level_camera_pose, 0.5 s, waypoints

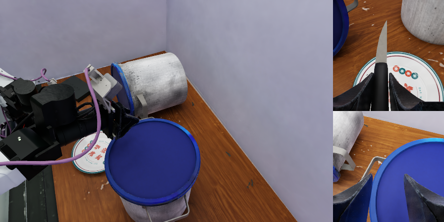R -94 456 384, 73 22 65, 66 0 -75, 38. L -290 631 499, 97 20 -9, -9 1 -100, 17. Camera 786, 0 75 66, 100 0 0
R476614346573522565566500425038 L427658375597520491491501400017

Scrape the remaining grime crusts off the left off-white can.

L431675367599513490490498401000
